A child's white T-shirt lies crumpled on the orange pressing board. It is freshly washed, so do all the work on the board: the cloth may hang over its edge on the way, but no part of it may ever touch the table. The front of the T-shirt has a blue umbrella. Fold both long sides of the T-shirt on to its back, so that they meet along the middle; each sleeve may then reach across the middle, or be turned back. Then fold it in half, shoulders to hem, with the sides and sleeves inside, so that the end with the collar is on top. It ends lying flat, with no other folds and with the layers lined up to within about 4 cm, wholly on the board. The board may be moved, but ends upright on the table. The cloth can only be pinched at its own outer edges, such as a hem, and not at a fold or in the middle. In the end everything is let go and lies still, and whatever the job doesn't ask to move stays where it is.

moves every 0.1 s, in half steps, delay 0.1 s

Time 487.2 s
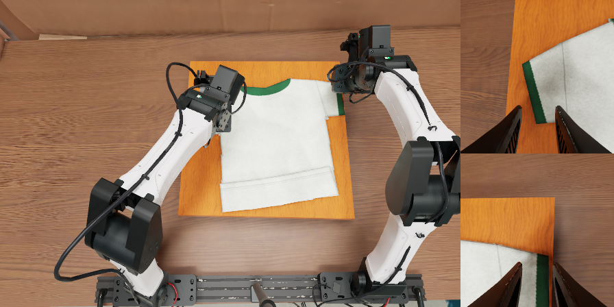C571 R564697366489589545599513500033 L474692339480589541598518509033

R503472492506508492500 L488510525510468493500
R502472493507508493500 L488508522509470495500
R499476493504506496500 L487508524509470495500
R499486499 L487508521509472495500
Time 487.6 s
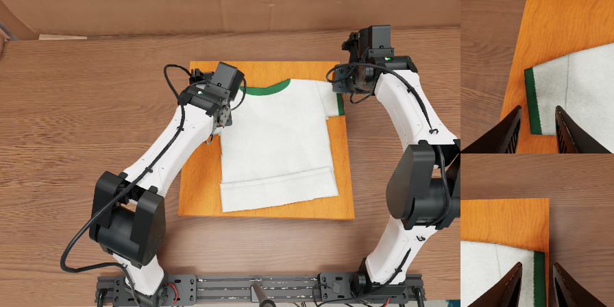C571 R564694365493588547599510498033 L474693342479589541597513521033

L488506517509478497500
L490502512506486500500
L491500511504490502500
L493500510504492502500
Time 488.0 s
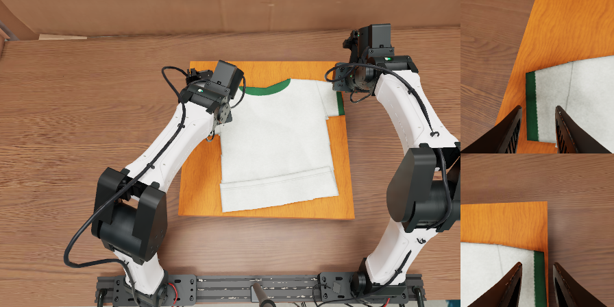C571 R564693365494588548600509496033 L473694343478588541596511527033

L490504507503492503500
L490504507503494503500
L491504505503494503500
L496500504
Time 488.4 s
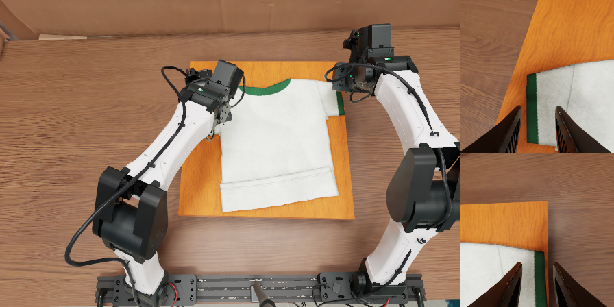C571 R564693365494588548600509496033 L473694344477588541595511530033

hold
hold
hold
hold
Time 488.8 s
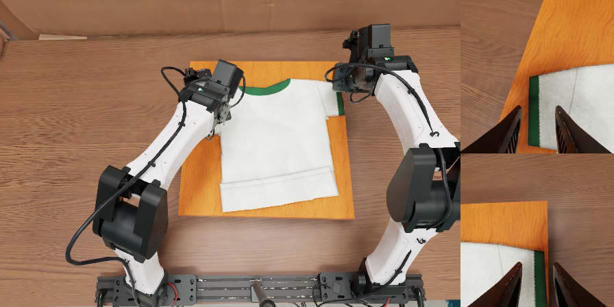C571 R564693365494588548600509496033 L472694344475587542594512531033

hold
R499512493500498494500 L496512504
R499524487500498492500 L490522507
R499532484500498489500 L484534504
R503522486502500487500 L480542497493502504500
